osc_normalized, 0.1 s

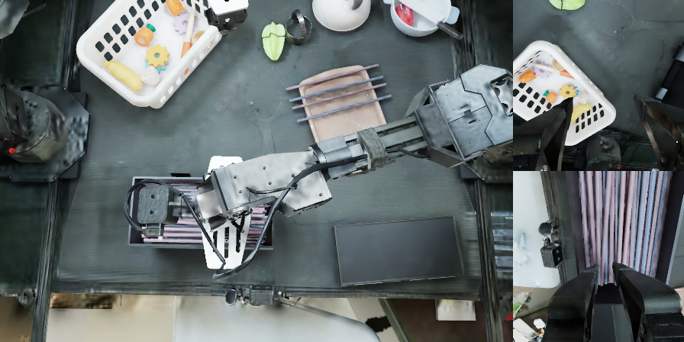R -196 55 188, -6 13 -99, 100 -1 -7, 12. L 116 65 280, 1 0 -100, -96 -27 -1, 61. Camera -250 -8 838, 21 3 -98, 1 -100 -3

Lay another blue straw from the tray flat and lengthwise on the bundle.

[0.011, -0.009, 0.000, 0.000, 0.000, 0.000, 0.61, 0.000, 0.000, 0.000, 0.000, 0.000, 0.000, -0.98]
